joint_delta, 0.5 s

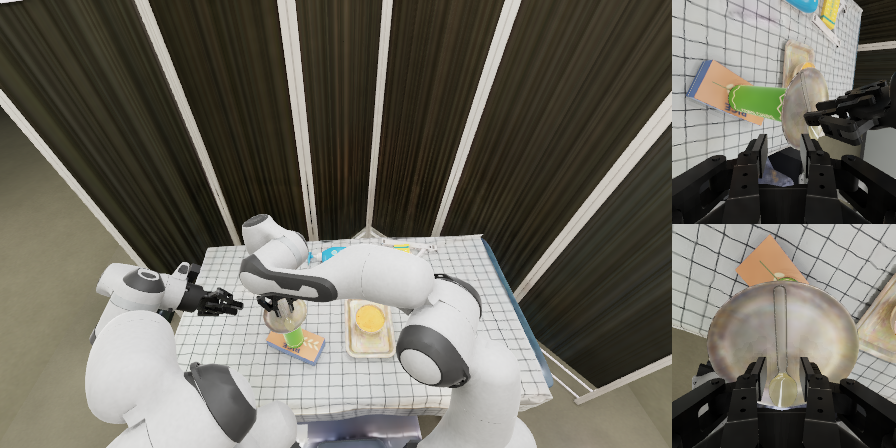R joints 16 21 40 -94 -6 97 -14, 360 208 282, -25 -11 -96, 43 -90 0, 30. L joints 33 -19 9 -139 -36 90 -2, 342 349 329, 10 -74 -67, 8 -66 75, 30. Camera -84 26 1127, 69 2 -72, 0 -100 -2

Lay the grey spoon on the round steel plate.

R500486503541511447497504 L500500500500500500500501
